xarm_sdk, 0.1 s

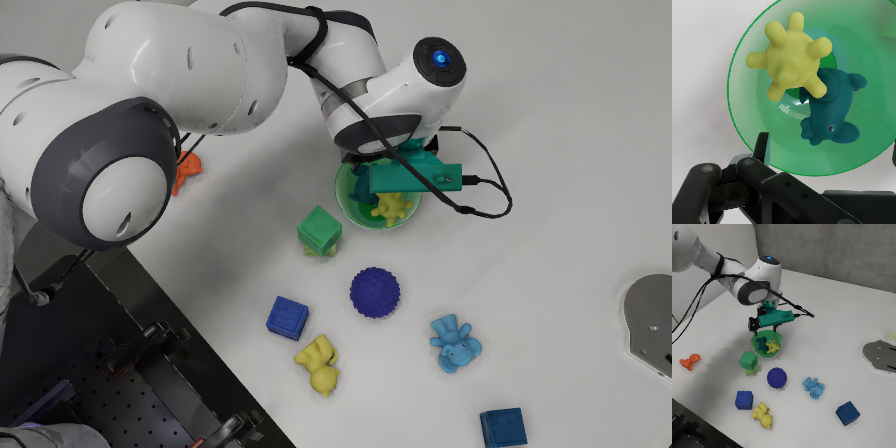R 659 43 110, -5 15 -99, -76 63 13, 88. Camera 280 -245 1082, 24 26 -94, 72 -69 0
arm.set_servo_cartesian([659.4, 43.5, 109.9, 172.4, 4.8, -130.1])
arm.set_gripper_position(850)

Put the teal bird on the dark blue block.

arm.set_servo_cartesian([654.7, 42.2, 112.7, 171.3, 3.6, -129.7])
